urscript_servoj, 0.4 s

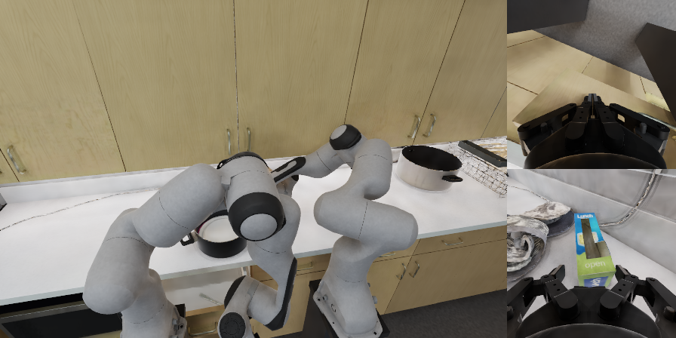R joints -36 73 46 -115 -17 205 -102, 671 -99 57, 59 56 -58, 70 -71 4, 85. L joints -94 48 3 -145 122 148 -103, 60 42 -98, 48 -9 -87, -29 92 -26, 1. Camera -451 86 889, 83 -16 -53, -19 -98 0
servoj([-0.6229, 1.2724, 0.7989, -2.0088, -0.3022, 3.5746, -1.7776]) # right
rq_move(1) # right
servoj([-1.6453, 0.8396, 0.0524, -2.5315, 2.1262, 2.5890, -1.7953]) # left
rq_move(251) # left

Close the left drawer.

servoj([-0.6297, 1.2880, 0.8034, -2.0039, -0.3129, 3.5778, -1.7825]) # right
servoj([-1.6439, 0.8423, 0.0672, -2.5327, 2.1436, 2.5985, -1.8047]) # left
rq_move(255) # left
